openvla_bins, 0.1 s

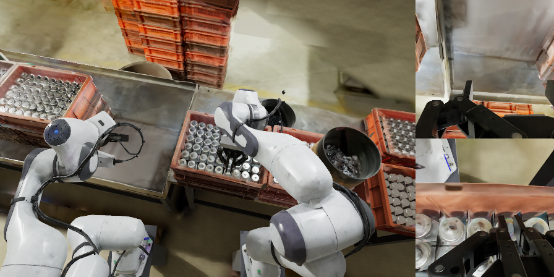R 89 132 965, -15 90 42, -98 -19 6, 14. L -376 -3 918, 2 4 100, -100 -7 3, 88. Camera 1192, 1 -49 -87

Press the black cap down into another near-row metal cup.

128 128 128 129 128 128 1 128 128 128 128 128 128 255
